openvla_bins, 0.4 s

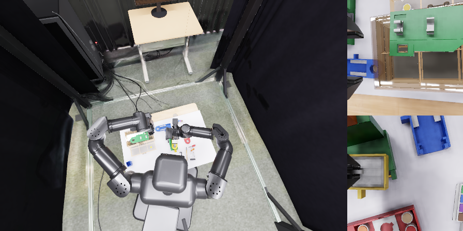R 9 202 1243, -2 40 92, 100 0 2, 5. L -180 116 1176, 13 34 93, -23 -90 36, 58. Camera 1294, 2 -38 -92

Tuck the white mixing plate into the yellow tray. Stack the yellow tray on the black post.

128 128 128 128 128 127 50 128 128 128 128 128 128 140
